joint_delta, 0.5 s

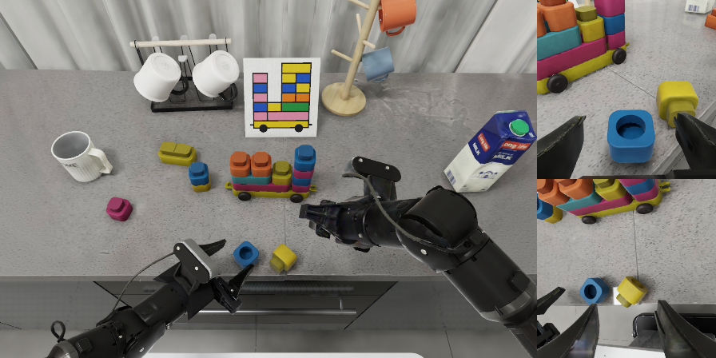R joints 37 72 -79 0 70 48, 240 -100 196, 41 33 -85, -6 -92 -39, 46. L joints -51 65 -19 -12 -23 8, 227 63 71, 68 -64 -36, -68 -73 0, 64. Camera -3 5 697, 55 -1 -84, 0 -100 1

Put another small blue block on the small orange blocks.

R499519499545479491501 L499498501499496500501
